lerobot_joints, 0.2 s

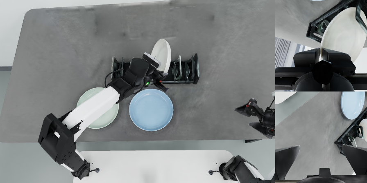R joints -37 68 63 -88 -34 -4, 183 -321 176, 29 48 -83, 46 69 56, 87. L joints -40 101 73 -10 13 -1, 368 -45 156, 45 -67 -59, 74 65 -17, 5. Camera -1 0 916, 36 8 -93, 2 -100 -7
{"right_j1.pos": -37.4, "right_j2.pos": 68.0, "right_j3.pos": 63.1, "right_j4.pos": -88.0, "right_j5.pos": -34.1, "right_j6.pos": -4.3, "right_grip.pos": 99, "left_j1.pos": -40.0, "left_j2.pos": 100.9, "left_j3.pos": 73.4, "left_j4.pos": -9.9, "left_j5.pos": 12.9, "left_j6.pos": -1.2, "left_grip.pos": 6}

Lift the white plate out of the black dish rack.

{"right_j1.pos": -37.4, "right_j2.pos": 68.0, "right_j3.pos": 63.1, "right_j4.pos": -88.0, "right_j5.pos": -34.1, "right_j6.pos": -4.3, "right_grip.pos": 100, "left_j1.pos": -42.1, "left_j2.pos": 101.2, "left_j3.pos": 84.8, "left_j4.pos": -20.2, "left_j5.pos": 10.9, "left_j6.pos": -2.2, "left_grip.pos": 0}
